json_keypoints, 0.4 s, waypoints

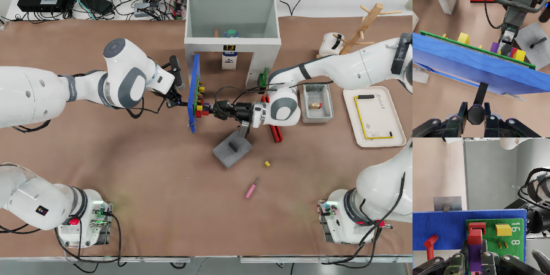R 359 28 180, 10 100 -1, -1 1 100, 17. L 380 139 210, 8 -38 -92, -97 -23 1, 23. Camera -89 21 1043, 35 1 -94, 0 -100 -1
{"right": {"points": [347.3, -91.4, 181.1, 359.0, 27.8, 161.7, 358.7, 28.2, 198.5]}, "left": {"points": [371.0, 184.0, 321.2, 359.7, 133.6, 210.7, 401.2, 143.6, 210.2]}}

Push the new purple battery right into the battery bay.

{"right": {"points": [348.6, -84.4, 181.9, 362.6, 34.8, 171.9, 362.4, 34.8, 192.1]}, "left": {"points": [371.2, 184.5, 321.1, 370.6, 136.9, 210.5, 390.1, 141.5, 210.2]}}
